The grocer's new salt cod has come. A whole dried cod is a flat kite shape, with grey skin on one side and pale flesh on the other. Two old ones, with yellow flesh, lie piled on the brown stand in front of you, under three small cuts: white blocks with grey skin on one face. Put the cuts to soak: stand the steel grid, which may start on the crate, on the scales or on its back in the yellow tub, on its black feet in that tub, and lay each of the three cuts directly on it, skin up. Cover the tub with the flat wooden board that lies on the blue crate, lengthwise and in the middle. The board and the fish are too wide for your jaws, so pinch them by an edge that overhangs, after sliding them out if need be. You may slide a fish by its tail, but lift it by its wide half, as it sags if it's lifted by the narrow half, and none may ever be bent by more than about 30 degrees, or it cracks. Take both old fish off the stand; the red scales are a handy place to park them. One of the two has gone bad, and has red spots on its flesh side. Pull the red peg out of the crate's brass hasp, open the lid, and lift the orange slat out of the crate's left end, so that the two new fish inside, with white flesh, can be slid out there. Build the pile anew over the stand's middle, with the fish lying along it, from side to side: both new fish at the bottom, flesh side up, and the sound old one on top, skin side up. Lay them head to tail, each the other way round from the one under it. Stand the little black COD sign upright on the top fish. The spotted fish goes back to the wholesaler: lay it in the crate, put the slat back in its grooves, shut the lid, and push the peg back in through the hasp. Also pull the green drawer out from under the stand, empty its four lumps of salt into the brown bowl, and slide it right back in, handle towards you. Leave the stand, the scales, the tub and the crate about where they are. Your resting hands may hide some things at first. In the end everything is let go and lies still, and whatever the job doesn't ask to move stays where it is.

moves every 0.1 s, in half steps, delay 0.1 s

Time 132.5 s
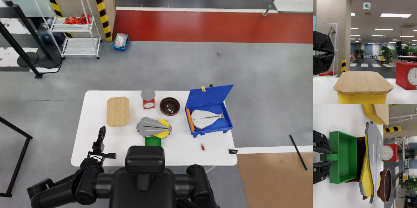C560 R502837346497538593600500504014e571779243 L416804379511500599501600500000e370751262

R494500499
R494500499
R494500499
R494500499
R496500499
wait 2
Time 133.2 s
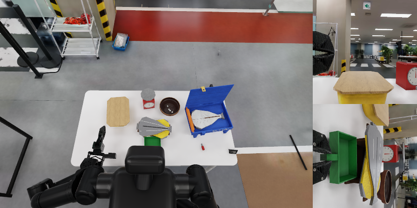C560 R501837346496538592600500504014e570779243 L416804379511500599501600500000e370751262

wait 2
R502500510
R502500518
R505498526
R505498527
R512498518
R516498509
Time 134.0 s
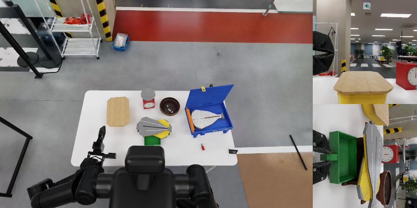C560 R501837351496538592600500505014e569780245 L416804379511500599501600500000e370751262

R508498511502510500490
R497500515502518500490
R483500518500520502490
R483500518500520500490
R491500538500512500490e475518540
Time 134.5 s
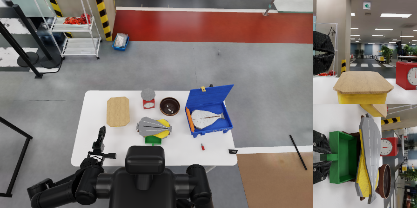C560 R501837354508537592600499491014e563783247 L416804379511500599501600500000e370751262

R500502559e499518555
R508496570
R507500564
R505500554
R505500546e507508544
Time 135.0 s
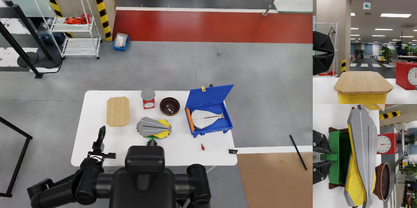C560 R501838368510538592599500490014e560786256 L416804379511500599501600500000e370751262

R503500526500500500519e510504531
R502498510502498500519
R502500502500500500516
R504504499500500498507
R504504497
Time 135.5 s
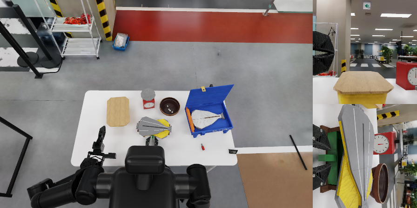C560 R501838371509537592600500490030e560787260 L416804379511500599501600500000e370751262

R504502499
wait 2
R499490474
R498480447
R516476448
R537478468
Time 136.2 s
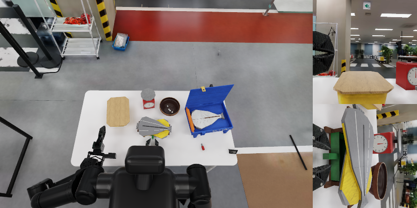C560 R502834364509537592600500490031e564785257 L416804379511500599501600500000e370751262

R544480485e551486492
R539484492e542488498
R530488496
R524490497
R520492498
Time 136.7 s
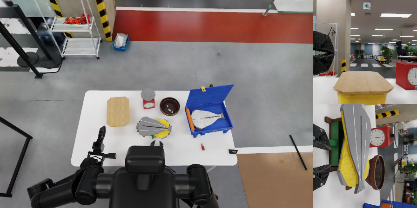C560 R511831362510537592599499490031e573782255 L416804379511500599501600500000e370751262

R516492499
R516494499
R516494499
R516494499
R512496500
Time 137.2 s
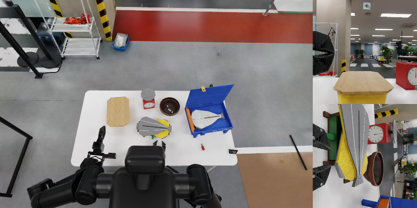C560 R514829361510537592599500490031e576781254 L416804379511500599501600500000e370751262

R508498500
hold
hold
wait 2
L523510493500508500514
L548518486500518500507
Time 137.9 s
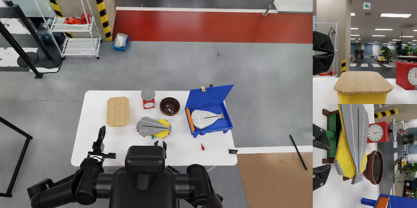C560 R515829361510537592599499490031e577780253 L418804379513500599501600500001e370751262

L562526482498522500507
L564528483500522500500
L564528483500522500500
L562528482500522500506
L564528483500522500506
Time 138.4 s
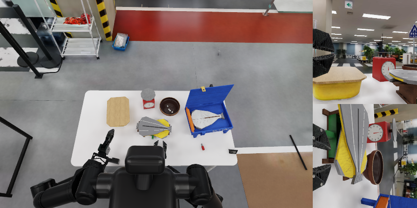C560 R515829361510537592599499490031e577780253 L435810374533500594501600500008e372755264

L562528484500522500505
L562526484500522502507
L564528483500522502506
L564528483498522500505
L562528484498522500507
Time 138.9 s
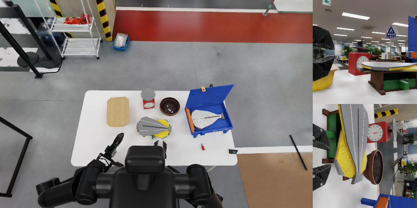C560 R515829361510537592599500490031e577780253 L452817369551500586500600500016e375760266

L562524486500522500506
L558524486500520500500
L535516493500512500500
L529514492500510500506
L531514492500512500506
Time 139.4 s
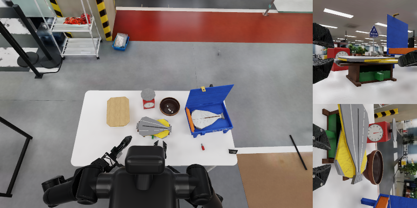C560 R515829361510537592599500490031e577780253 L464821366563500578501600500022e378764269

L529512492500510500505
L522510496500508502500
L519510494500508500500
L516508497
L514506497500504500500
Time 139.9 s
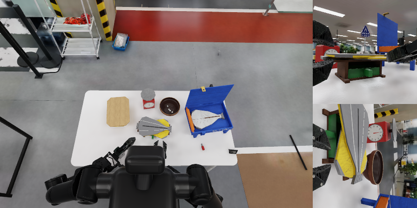C560 R515829361510537592599500490031e577780253 L470824364569500572501600500027e380766271

L515506495500506500500
L512508498
L512506498500504502500
L507504496
hold
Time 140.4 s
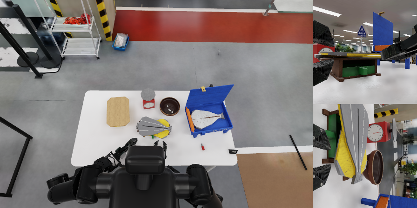C560 R515829361510537592599500490031e577780253 L473825364572500570500600500027e381768272

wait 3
L508502509
L518502517
L526500527
L529500531
L529500531
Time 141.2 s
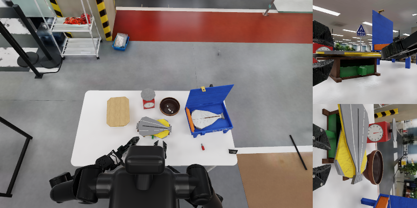C560 R515829361510537592599500490031e577780253 L477826367572500570500600500027e383770274

L530500529
L520500518
L510498510
L503500504500500500472
L502500502500500500472
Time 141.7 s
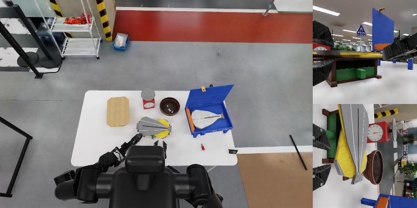C560 R515829361510537592599500490031e577780253 L482826372572500570500600500020e387773277

L500500500500500500480
L500502500500500500492
L500502500500500500492
L500502500500500500492
L500470500
L500440500
L500448500
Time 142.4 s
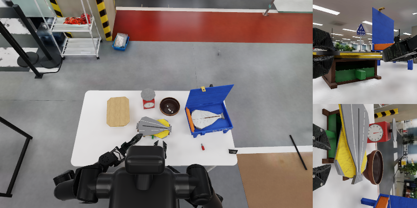C560 R515829361510537592599500490031e577780253 L482823372572501570499600499009e386772277

L502476500
L500496500
L500494500
L500494500
L500496500
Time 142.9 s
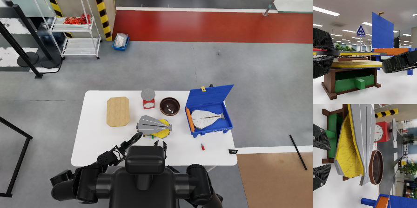C560 R515829361510537592599500490031e577780253 L482819372572500569500600500009e384770276

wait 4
R502500500502500510500 L501482524500494500492
R504500497504500520500 L503466546500488500492
R507504496504502522500 L508452560502486498492
R507504496504502522500 L508450560502486498492
R507504496504500522500 L506450562502486500492
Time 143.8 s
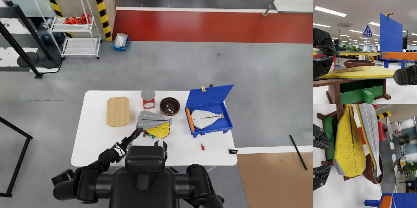C560 R516828361504535594598516490031e579779251 L482812382565501576500600499009e386772278

R507504496502500512500 L506466540502492500492
R509506496502500512500 L504470542502492498492
R505502497504500520500 L501472555500488500492
R509504494502502522500 L501460569502486500492
R505504497501502514500 L503470544502492500492
